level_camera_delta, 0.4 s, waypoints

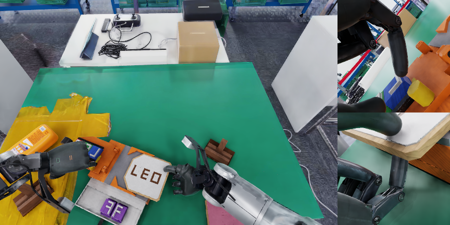R -8 672 240, -99 9 6, 9 100 2, 8, tips 65 132 53, 53 120 138, 33 95 74, 11 104 76, -11 113 68. L -275 633 247, 7 90 43, -100 6 3, 25, tips 46 -127 87, 4 -131 146, -10 -96 73, -31 -98 75, -50 -97 68. Camera 734, 1 81 59, 100 -1 0

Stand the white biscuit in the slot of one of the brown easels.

R527477487500499500498r500500500 L500500500500500500505t500500499i500500500m500500500l500500500
